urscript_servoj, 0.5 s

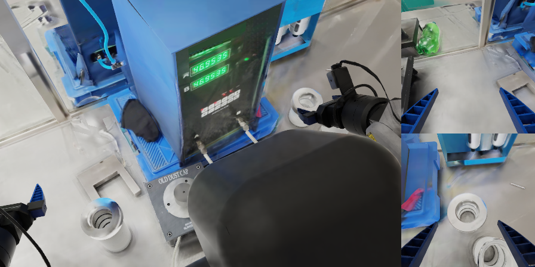R joints 24 -54 -20 -127 135 -54 110, 358 -437 118, 69 -6 -72, -9 -100 0, 101. L joints -8 14 32 -126 -138 -82 -63, 444 321 171, 80 -21 -57, -25 -97 0, 102. Camera 15 81 955, 43 -22 -88, -45 -89 0
servoj([0.4238, -0.9367, -0.3477, -2.2186, 2.3562, -0.9448, 1.9146]) # right
rq_move(2) # right
servoj([-0.1327, 0.2483, 0.5616, -2.1958, -2.4102, -1.4369, -1.1035]) # left
rq_move(0) # left

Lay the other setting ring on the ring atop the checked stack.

servoj([0.3315, -0.9267, -0.2627, -2.1259, 2.3968, -0.9178, 1.9039]) # right
rq_move(1) # right
